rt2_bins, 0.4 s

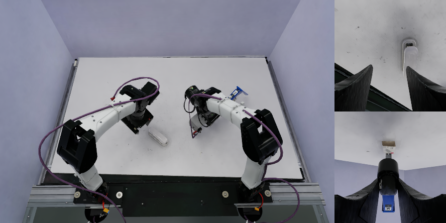R 356 -224 100, 30 -41 -86, 79 61 -2, 30. L 263 135 110, 18 20 -96, 72 -69 -1, 54. Camera -157 10 951, 51 1 -86, -1 -100 -1

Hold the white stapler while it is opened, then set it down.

0 127 131 122 128 128 128 255 128 128 128 128 128 128 104
